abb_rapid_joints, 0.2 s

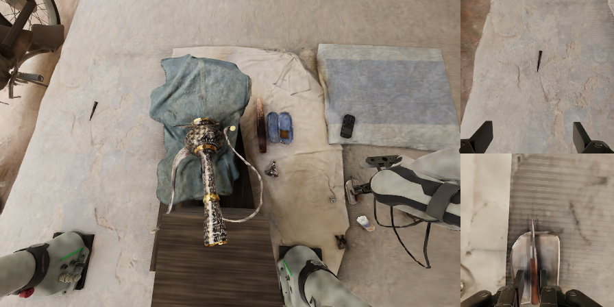R joints -19 11 -16 -151 -13 150 -31, 291 -714 25, -23 -3 -97, 12 -99 1, 21. L joints 4 -63 5 -162 1 126 7, 353 525 390, 47 0 -88, 1 -100 1, 88. Camera 298 -197 685, 20 3 -98, 5 -100 -2
T_ROB_R: MoveAbsJ [-19.4,10.9,-16.4,-150.7,-13.4,149.9,-30.6], vmax, fine, tool0;
T_ROB_R: g_MoveTo 20.9;
T_ROB_L: MoveAbsJ [4.4,-63.4,4.9,-161.9,1.0,125.9,6.6], vmax, fine, tool0;
T_ROB_L: g_MoveTo 87.8;

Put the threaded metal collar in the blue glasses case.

T_ROB_R: MoveAbsJ [-19.1,7.2,-16.7,-150.5,-14.2,145.8,-30.3], vmax, fine, tool0;
T_ROB_R: g_MoveTo 43.9;
